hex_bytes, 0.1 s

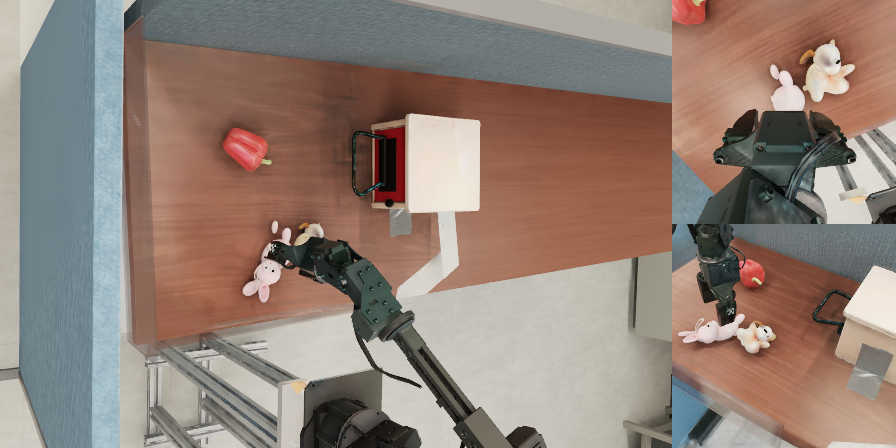R 389 700 -93, -1 100 3, 90 2 -44, 53. Camera 762, 55 83 -5, 83 -55 0

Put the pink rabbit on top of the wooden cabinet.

7FA80080D7FF80B814000
